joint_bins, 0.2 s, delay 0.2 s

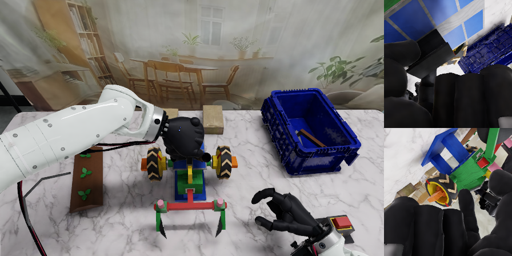R joints -103 -43 62 -83 -21 -43 -30, 346 -181 123, -4 100 -5, -100 -4 -3, 30, tips -18 -136 198, -6 -170 192, -30 -137 94, -13 -136 82, 2 -128 80. L joints 25 -57 -11 -78 75 -46 18, 464 -7 191, 0 1 -100, 20 -98 0, 13, tips -26 156 181, -17 165 176, -29 139 86, -18 136 76, 1 130 70. Camera 86 -10 715, 68 0 -73, -1 -100 0

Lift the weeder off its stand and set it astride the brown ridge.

128 128 128 128 128 128 128 96 128 128 128 128 128 128 128 128 128 128 128 128 128 128 128 113 132 141 123 111 132 124 0 128 128 128 128 128 128 128 128 128 128 128 128 128 128 128
